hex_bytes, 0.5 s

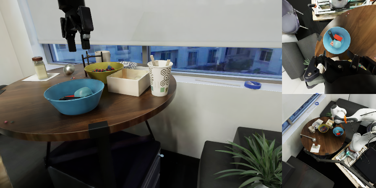R -188 78 487, 4 98 -21, -72 17 67, 88. Camera 253, -1 42 91, 100 3 0

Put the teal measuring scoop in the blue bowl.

8007FE7F8800800800000
